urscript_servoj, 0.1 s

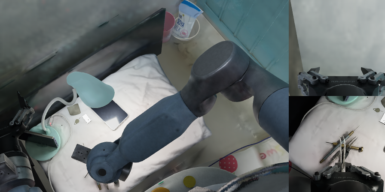R joints -10 83 -79 76 111 -29 54, 304 84 128, 11 6 -99, 59 -81 1, 10. L joints 73 -80 -31 -115 -8 25 5, 535 208 462, 95 -14 -29, -15 -99 -2, 104. Camera 127 49 1284, 26 -17 -95, -54 -84 0
servoj([-0.1809, 1.4525, -1.3796, 1.3311, 1.9346, -0.5122, 0.9377]) # right
rq_move(230) # right
servoj([1.2704, -1.3971, -0.5434, -2.0048, -0.1314, 0.4369, 0.0908]) # left
rq_move(0) # left

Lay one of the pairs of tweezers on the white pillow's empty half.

servoj([-0.1907, 1.3534, -1.3644, 1.4010, 1.9502, -0.4479, 0.9617]) # right
rq_move(255) # right
